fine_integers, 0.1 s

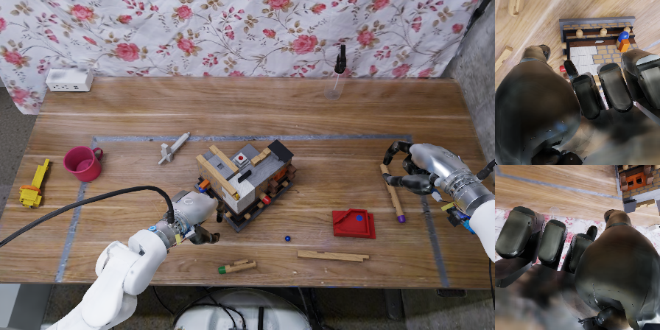R 506 -302 329, 23 58 -78, -97 24 -11, 21, tips 2 -156 237, 4 -184 238, 9 -150 145, 31 -152 139, 49 -153 126. L 421 66 174, -2 -32 -95, 100 -5 0, 27, tips -33 153 225, -31 189 223, -17 159 128, 3 163 122, 21 171 111. Camera 109 -12 1041, 49 1 -87, 2 -100 0
50621,-30203,32855,-15937,19496,4285,2065,234,-15568,23733,352,-18397,23773,901,-14966,14485,3063,-15235,13863,4944,-15255,12595,42140,6622,17447,21010,19976,-3481,2705,-3261,15270,22546,-3137,18919,22297,-1704,15870,12794,311,16255,12223,2057,17093,11079

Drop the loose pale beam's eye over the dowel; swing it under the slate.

49816,-32427,32609,-17041,19639,4058,2326,254,-15629,23708,364,-18346,23755,907,-14956,14497,3063,-15235,13863,4944,-15255,12595,42110,2943,16441,20946,19837,-3602,3000,-3261,15273,22545,-3132,18903,22292,-1704,15870,12793,311,16255,12222,2057,17093,11079
